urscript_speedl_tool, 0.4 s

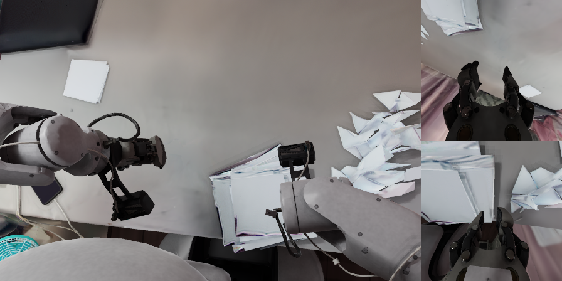R 31 801 -12, 0 100 -2, 99 0 13, 27. L -288 688 89, 27 96 5, -94 27 -22, 50. Camera 856, -22 96 16, 97 23 0

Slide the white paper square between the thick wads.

speedl(in_tool([0.156, 0.025, -0.140, 0.01, 0.26, -0.01]), a=5) # right
rq_move(156) # right
speedl(in_tool([0.000, 0.000, 0.000, 0.00, 0.00, 0.00]), a=5) # left
rq_move(148) # left
